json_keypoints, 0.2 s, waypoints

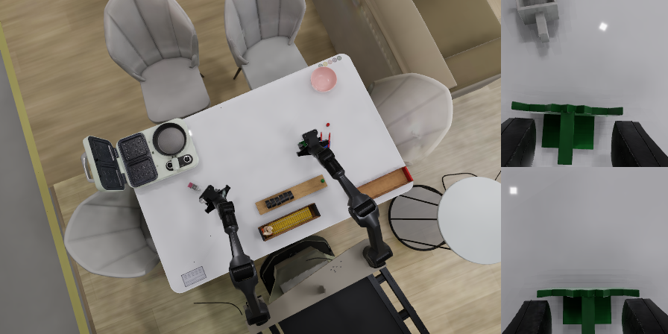R 589 -233 54, 51 -1 -86, 0 -100 1, 36. L 547 270 50, 46 19 -87, 40 -92 1, 37. Camera 401 135 1497, 13 -5 -99, -42 -91 -1
{"right": {"points": [528.4, -232.1, 157.6, 589.3, -204.9, 53.9, 589.1, -261.3, 54.3]}, "left": {"points": [492.0, 247.2, 154.4, 558.0, 244.4, 50.4, 535.3, 296.3, 50.0]}}

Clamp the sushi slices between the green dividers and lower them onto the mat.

{"right": {"points": [528.7, -232.4, 145.2, 588.9, -205.6, 41.1, 587.8, -261.4, 41.1]}, "left": {"points": [491.5, 249.5, 144.7, 556.7, 247.5, 40.2, 534.4, 298.5, 40.2]}}
